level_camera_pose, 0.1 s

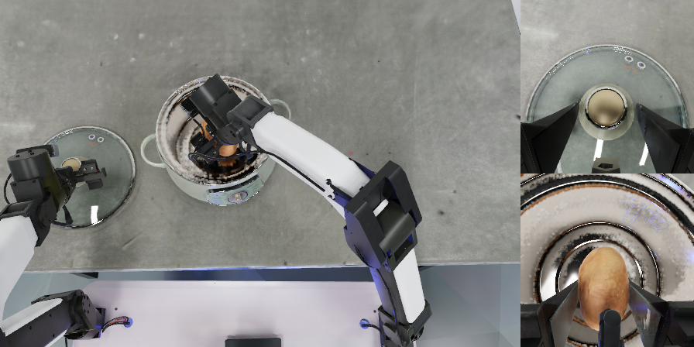R -88 820 375, -28 91 30, 73 0 68, 53. L -394 859 316, -12 78 62, 98 -1 19, 66. Camera 913, 0 94 34, 100 0 0
R478705344472591530573500568053 L402715329488578562598499519066

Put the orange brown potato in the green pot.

R478707344472592529572500569068
